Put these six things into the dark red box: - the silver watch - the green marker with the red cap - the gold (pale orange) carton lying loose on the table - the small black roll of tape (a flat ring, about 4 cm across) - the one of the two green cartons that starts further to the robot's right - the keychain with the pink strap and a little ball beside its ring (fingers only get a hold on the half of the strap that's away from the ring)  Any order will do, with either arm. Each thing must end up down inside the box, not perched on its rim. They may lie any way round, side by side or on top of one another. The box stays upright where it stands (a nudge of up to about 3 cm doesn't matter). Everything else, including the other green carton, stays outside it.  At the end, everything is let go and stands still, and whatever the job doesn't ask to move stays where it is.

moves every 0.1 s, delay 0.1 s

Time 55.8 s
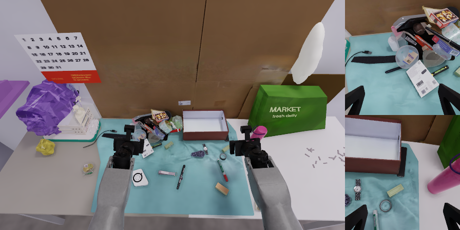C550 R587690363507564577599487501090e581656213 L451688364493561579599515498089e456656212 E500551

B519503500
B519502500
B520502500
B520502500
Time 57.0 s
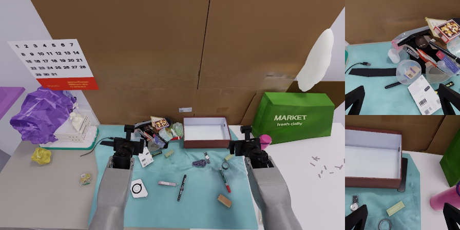C550 R581686361508564577599487501090e573652211 L445683363493561579599515497089e449652211 E500551

B520502500
B520502500
B520502500
B520502500
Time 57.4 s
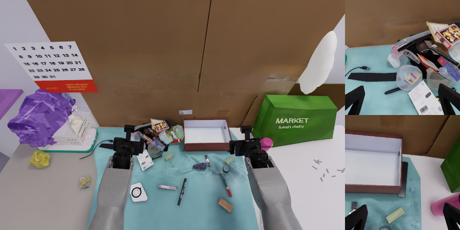C551 R584690364507564577599487502090e578656214 L448688365493561579599515498089e453656213 E500551

B520502500
B520502500
B519502500
B519502500
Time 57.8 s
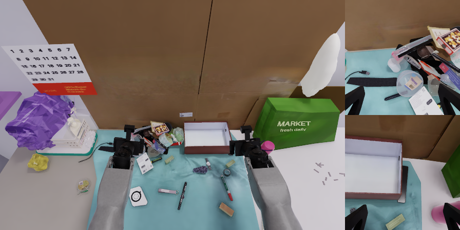C551 R583689362507564577599487502090e577655212 L446686363492561579599515498089e452655211 E500551

B519502500
B520502500
B520502500
B520502500
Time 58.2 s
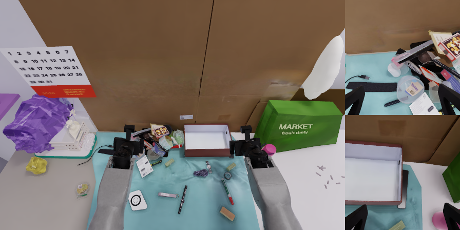C550 R581688363508564577599487501090e574653212 L445685365493561579599515497089e449653213 E500551

B520502500
B520502500
B520502500
B520503500
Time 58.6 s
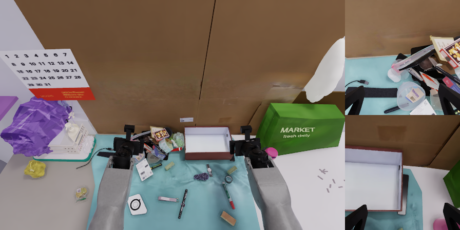C551 R580685358507564577599487501090e573650208 L444682359493561579599515497089e449650208 E500551

B520503500
B520502500
B520502500
B520502500
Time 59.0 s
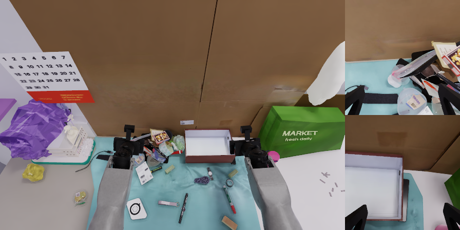C550 R582684363507564577599487502090e576649213 L446681364493561579599515498089e451649212 E500551

B520502500
B515502500
B510502500
B505501500
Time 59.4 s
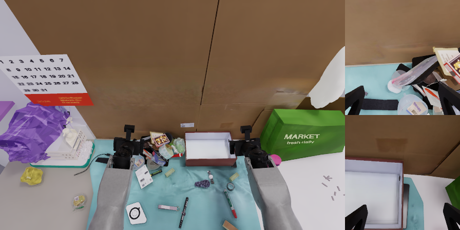C551 R586687361507564577599487502090e580652210 L450684362492561579599515498089e455652210 E500551

hold
hold
hold
R498506488495500501463
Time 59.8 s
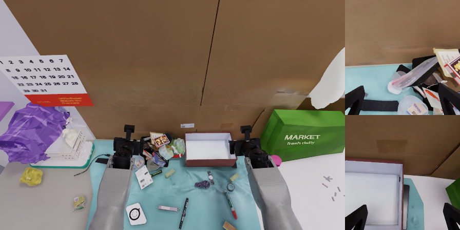C552 R583689357507564577599487501090e576655206 L447686358493561579599515498089e451655206 E500551

R496511476490499502463
R495515467488498503478
R496517464487498503500
R497516468488499502500
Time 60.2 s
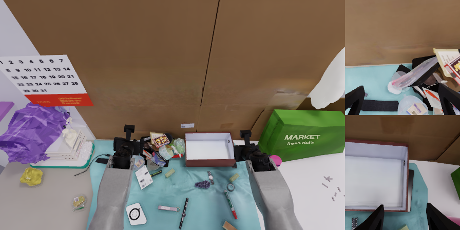C551 R587691349505574567599490504051e583652204 L453684360493561579599515497089e457653208 E500551

R496515469489497502500
R496516465489495502500
R502510477492497500500e591480499
R506511475491496499500e595474504
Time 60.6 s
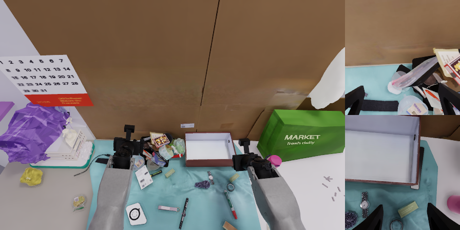C551 R584697338499581558600495508052e591651199 L453684360493561579599515497089e457653208 E500551

R505514466489492499500e593470502
R503518457488488499500e589467499
R502521453487487499500e581466497
R502523448488485498500e577463496
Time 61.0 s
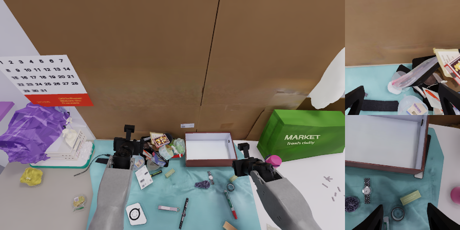C551 R583699332495586552599497514052e611645199 L453684360493561579599515497089e457653208 E500551

R502524445489483497500e572461496
R503523447490483497500e565462498
R502523447491483496500e559462500
R502522449492483496500e552463503
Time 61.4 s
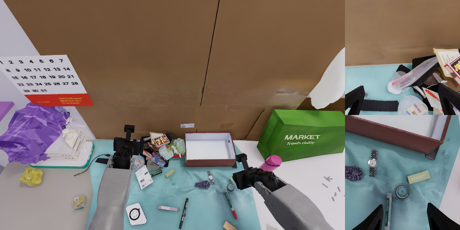C551 R582706318489590542595497530052e630636198 L453684360493561579599515497089e457653208 E500551

R502519456493484497500e543468505
R502516461494485497500e535472508
R504512469496487496500
R502509477497489497500
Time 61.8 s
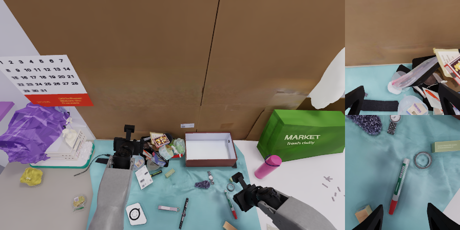C551 R580715298484595528586499551052e645625199 L453684360493561579599515497089e457653208 E500551

R498510476497489497500
R498511473497488497500e517484512
R496512471496489498500e516484513
R501509476497490497500
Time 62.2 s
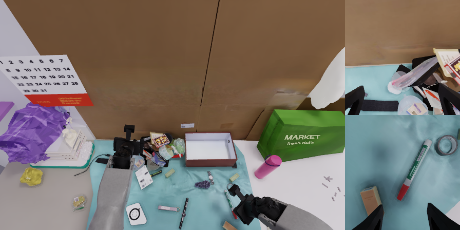C551 R578720285484597520577500564052e650620201 L453684360493561579599515497089e457653208 E500551

R502507484499491497500
R499507485499492498500
R498506485498493498500
R499504491499496499500e505494510
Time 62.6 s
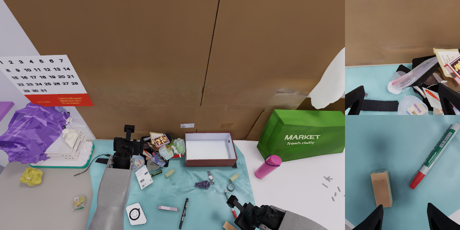C551 R578723278485598515568499573052e653617204 L453684360493561579599515497089e457653208 E500551

R500503494499497499500e506494511
R503501500500497498500
R503501499501497498500
R501502495500497499500
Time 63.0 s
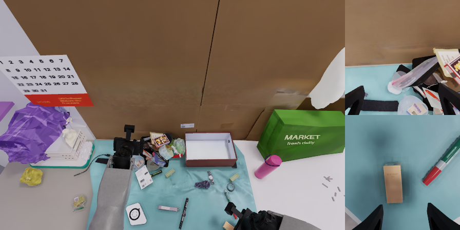C551 R576725273485598512564500577052e655615206 L453684360493561579599515497089e457653208 E500551

R501503493499497499500
R500503493499497499500e503496508
R499502496500497499500e504495510
R501500501
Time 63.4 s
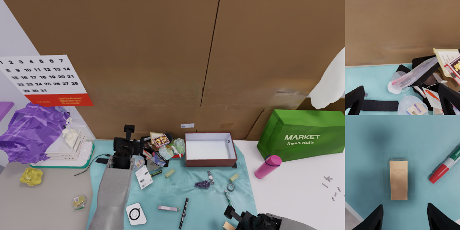C551 R576727268486599509560501580052e655614207 L453684360493561579599515497089e457653208 E500551

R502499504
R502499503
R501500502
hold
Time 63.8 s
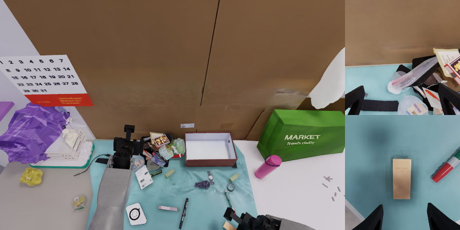C551 R576727269486599510560500580052e655614209 L453684360493561579599515497089e457653208 E500551

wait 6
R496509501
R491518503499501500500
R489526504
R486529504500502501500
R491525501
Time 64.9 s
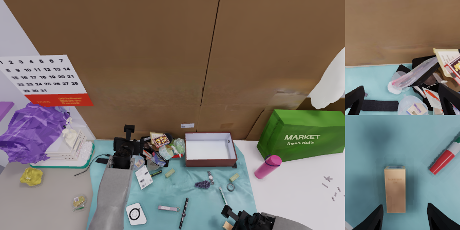C551 R575734272487599511561499579052e652618210 L453684360493561579599515497089e457653208 E500551

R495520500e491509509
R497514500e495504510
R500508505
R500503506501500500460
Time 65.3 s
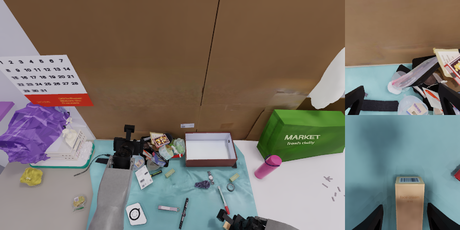C551 R572742270486599509561501579052e648622212 L453684360493561579599515497089e457653208 E500551

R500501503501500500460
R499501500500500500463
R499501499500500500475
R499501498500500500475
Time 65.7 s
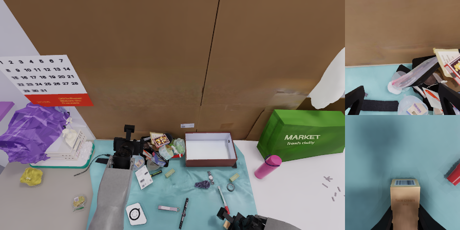C551 R572742271486599510562500579026e648622213 L453684360493561579599515497089e457653208 E500551

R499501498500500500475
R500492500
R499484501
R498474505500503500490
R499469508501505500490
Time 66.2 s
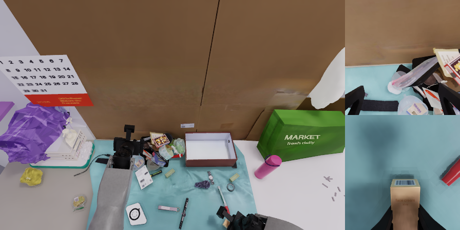C551 R571738273486598511562500578026e649621213 L453684360493561579599515497089e457653208 E500551

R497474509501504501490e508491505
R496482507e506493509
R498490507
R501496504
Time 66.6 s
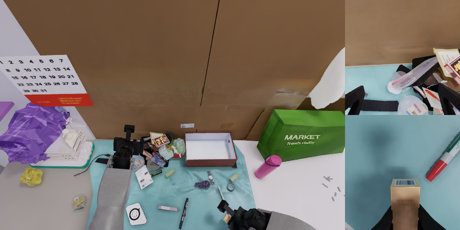C551 R570729276486598512566500575026e651619214 L453684360493561579599515497089e457653208 E500551

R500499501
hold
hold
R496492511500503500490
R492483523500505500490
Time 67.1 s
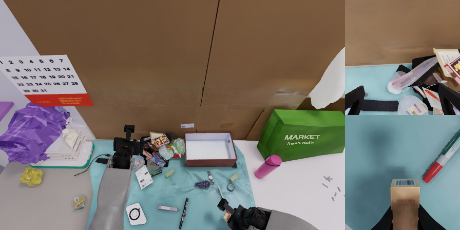C551 R571728277486598512567500575026e651619214 L453684360493561579599515497089e457653208 E500551

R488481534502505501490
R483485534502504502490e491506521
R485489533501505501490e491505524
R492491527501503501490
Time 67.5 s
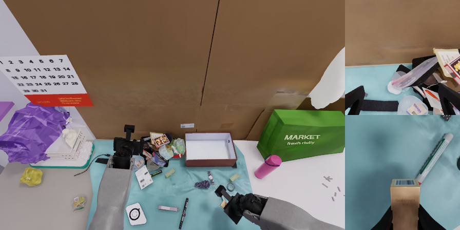C551 R567722290486598515572499569026e649621219 L453684360493561579599515497089e457653208 E500551

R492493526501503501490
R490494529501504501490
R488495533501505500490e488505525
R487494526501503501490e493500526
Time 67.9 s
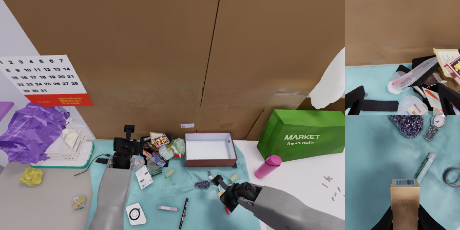C551 R564720300487598517576499565026e645623225 L453684360493561579599515497089e457653208 E500551

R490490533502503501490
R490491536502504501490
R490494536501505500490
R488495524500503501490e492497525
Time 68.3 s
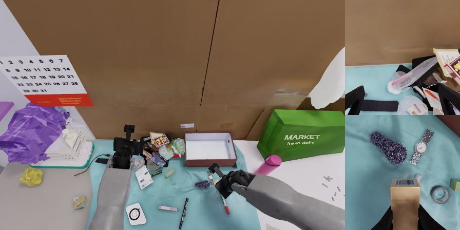C551 R561717312487597519579498561026e642624234 L453684360493561579599515497089e457653208 E500551

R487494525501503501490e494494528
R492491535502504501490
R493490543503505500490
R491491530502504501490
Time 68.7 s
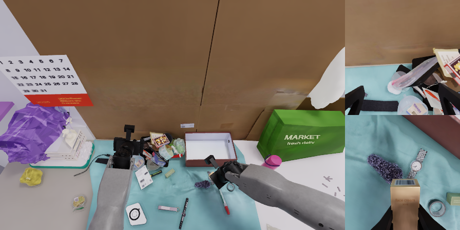C551 R557715323488597520582499557026e638624243 L453684360493561579599515497089e457653208 E500551

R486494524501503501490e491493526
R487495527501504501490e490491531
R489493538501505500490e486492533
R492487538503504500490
